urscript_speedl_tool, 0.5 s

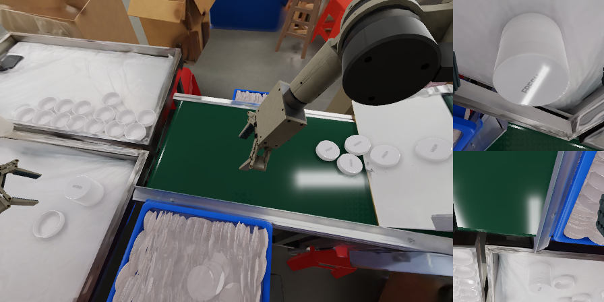R 38 401 224, -37 93 1, -2 0 -100, 75. L -528 527 177, 34 93 11, -36 2 93, 74. Base. Head 0 60. Camera 637, 0 87 49, 100 0 0

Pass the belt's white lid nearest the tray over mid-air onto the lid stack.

halt
